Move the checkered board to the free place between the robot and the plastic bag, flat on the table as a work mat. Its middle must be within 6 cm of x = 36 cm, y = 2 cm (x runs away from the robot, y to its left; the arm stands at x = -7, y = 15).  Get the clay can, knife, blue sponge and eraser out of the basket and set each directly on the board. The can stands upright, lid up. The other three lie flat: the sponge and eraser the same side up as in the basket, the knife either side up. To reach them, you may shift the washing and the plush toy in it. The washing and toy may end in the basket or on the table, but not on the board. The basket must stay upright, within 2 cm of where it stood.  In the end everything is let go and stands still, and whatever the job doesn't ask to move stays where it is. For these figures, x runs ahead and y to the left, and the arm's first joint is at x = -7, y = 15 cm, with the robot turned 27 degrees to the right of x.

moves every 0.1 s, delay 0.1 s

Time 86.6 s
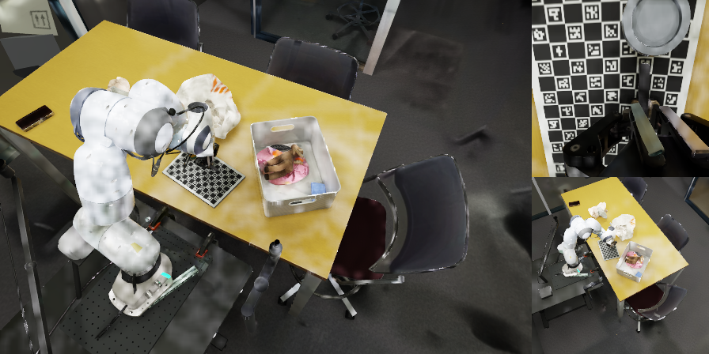C557 R442778445497600499559502581013e423627370

R504497506500501498522
R504497505500501498514
R503497504500501499505
R502498502
hold
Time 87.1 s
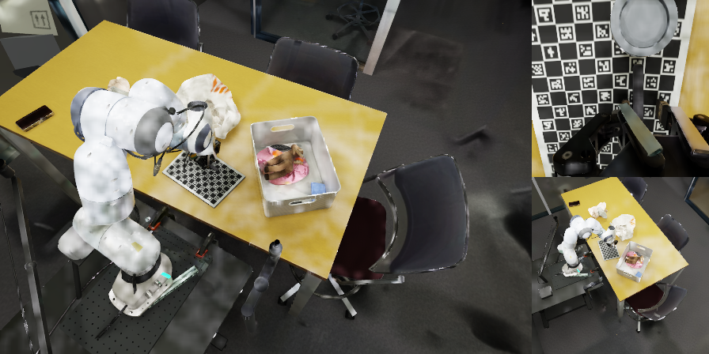C557 R443777447499600500560501580036e423627371

hold
hold
hold
hold
hold
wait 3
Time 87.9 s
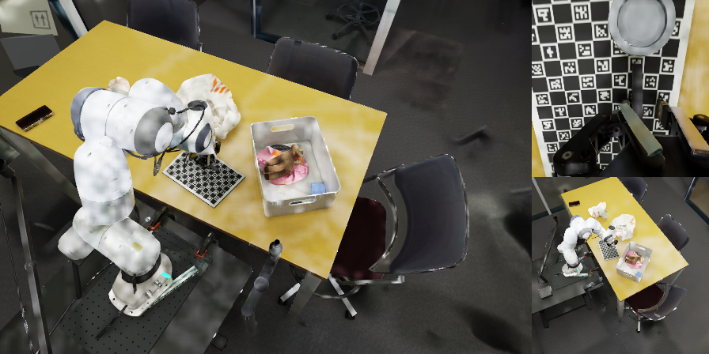C557 R443777447499600499561501580036e423627370

hold
R500487499
R501475499
R510448495499498500500
R517425491499496500500
R530411483497489502500
R541408475496484503500
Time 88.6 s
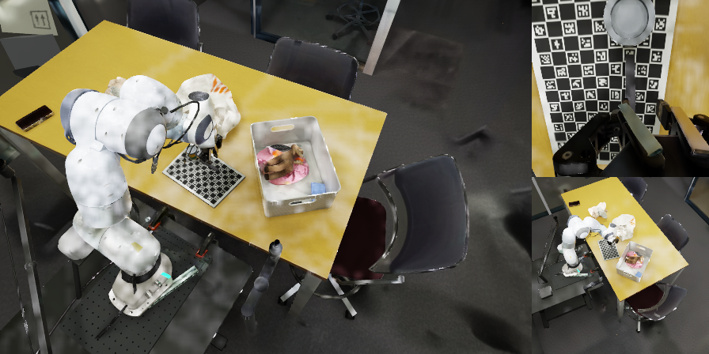C557 R447766446500600496560503580036e420623365

R552418468494479504500
R560430464493476505500
R566446462492474507500
R572457462491472508500
R577470461491471509500
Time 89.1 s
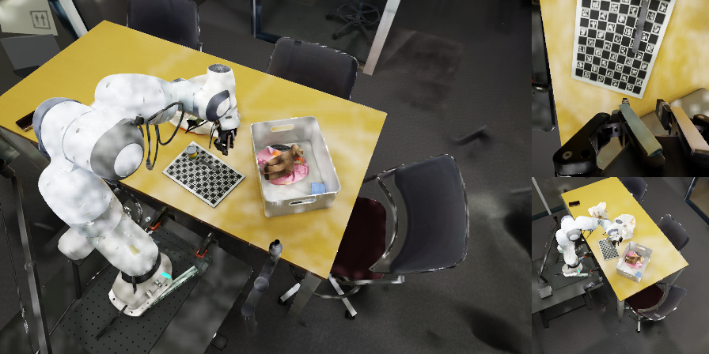C557 R469736434499599486538514591036e416618351

R580480461490470510500
R582495461490471511500
R584507462490471511500
R582524463491473511500
R579537463492475512500
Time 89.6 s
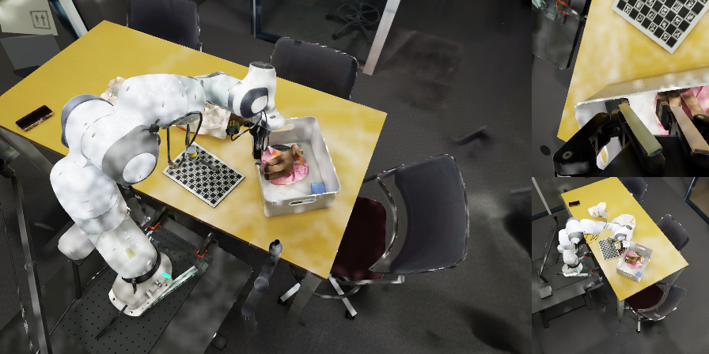C557 R500729416497596472505528596036e425620354

R568555465494479510500
R559568468495483509500
R542574476498488506500
R529575484500492504500
R517560492502494502500
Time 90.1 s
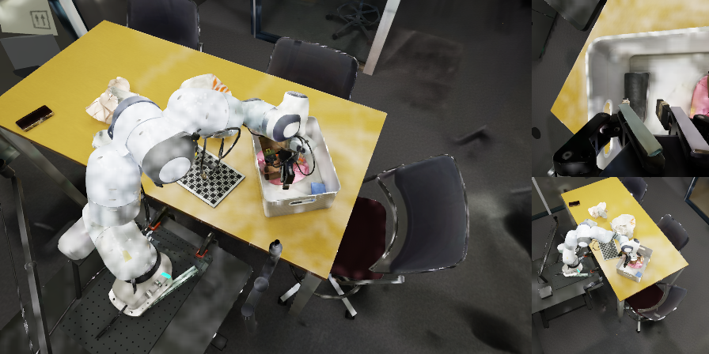C557 R521749401494592462485537592036e441630361

R510544497502495502500
R506524501503495501500
R505510503503495501500
R505503504503496500500
R505501503503496501500
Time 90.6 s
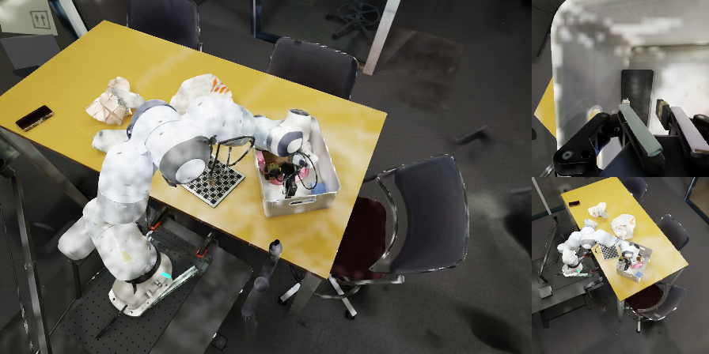C557 R524762399493592461483537591036e447636365

R504502503503496501500
R503503502503496501500
R503503502503497501500
R501503501
R499503501
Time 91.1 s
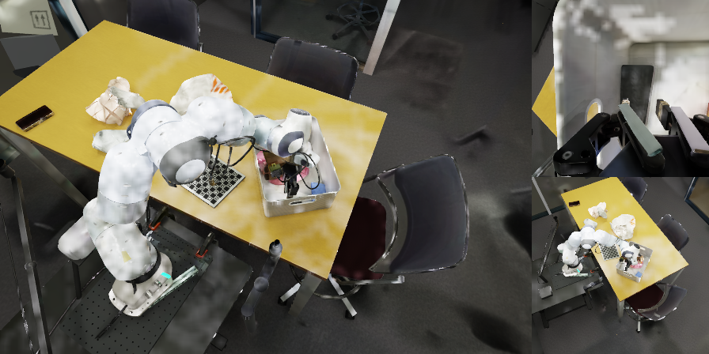C557 R525762399494593463480536591036e447636365

R497503502
R496502502
R496502502
R497501501
hold
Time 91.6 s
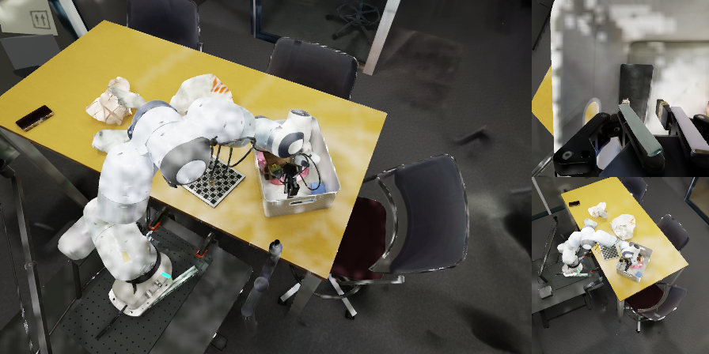C557 R525763400494593463479535591036e448636364

hold
hold
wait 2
R499508499502499507494
R499518498505499515494
R499527495504499514495
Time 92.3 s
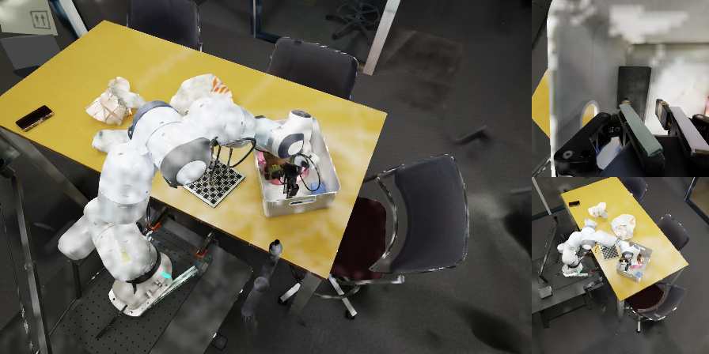C557 R524764400491593465478532592032e448636364

R502532492502499509500
R502529496500499505500
R501524501
R502513505
R503508505
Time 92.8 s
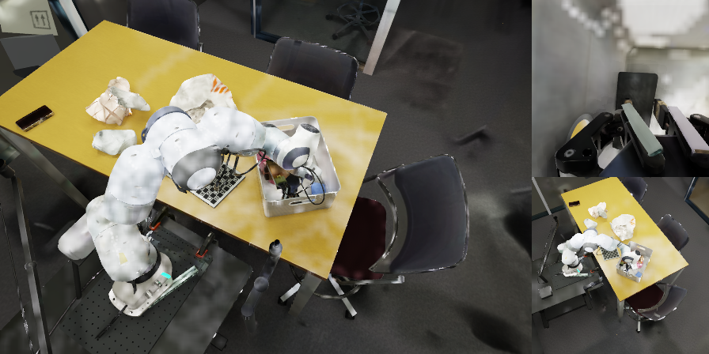C557 R523773396482593468475527593030e454641364

R503508505
R503508505
R506508511
R509508517
R513508524
R515509528
R516509530
R516509531
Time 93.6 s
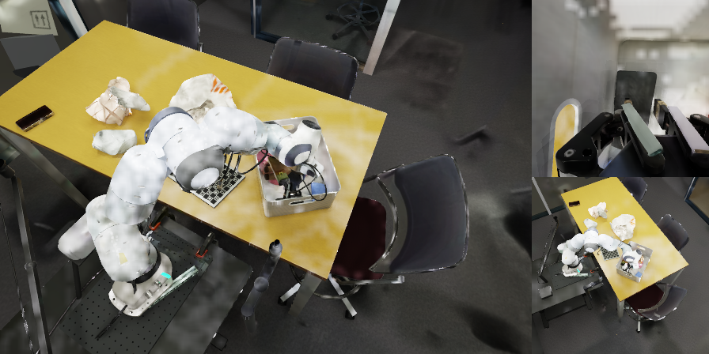C557 R525772400483594469474526593030e455642365

R516509532
R516509532
R514509527
R512509523
R508509516
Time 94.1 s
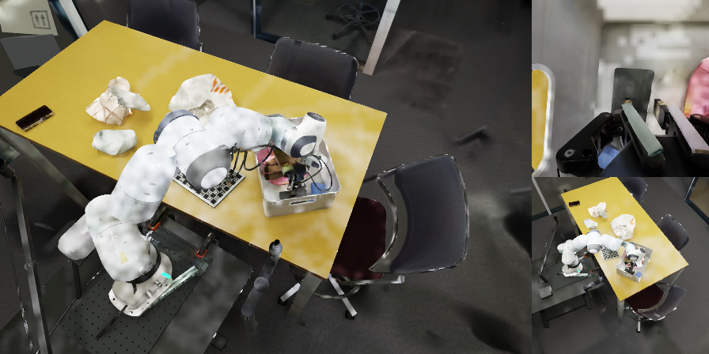C557 R530772410482594469473525593030e458648369

R506509511
R504501508
R503492507
R503482501502502494520
R503472494507502488520
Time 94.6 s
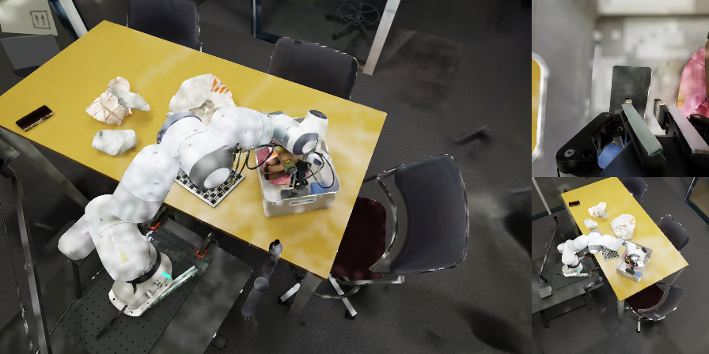C557 R532772413483594470473525593031e458649370

R501471487511503482537
R496471478513504480528
R490478477508503485518
R486485480503503491509
R487491487500502495500
